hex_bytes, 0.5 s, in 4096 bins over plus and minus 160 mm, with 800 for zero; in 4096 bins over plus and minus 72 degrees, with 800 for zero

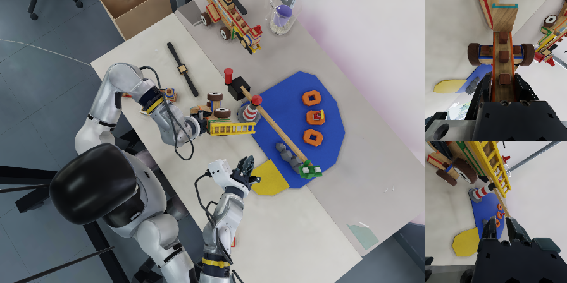R 94 665 76, 37 44 82, 59 -79 16, 16. L -15 744 215, 52 73 45, 2 -54 84, 31. Camera 900, 0 98 19, 100 0 0

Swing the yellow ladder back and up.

7C07BA946827A29A07CD4800800800800800800FFF
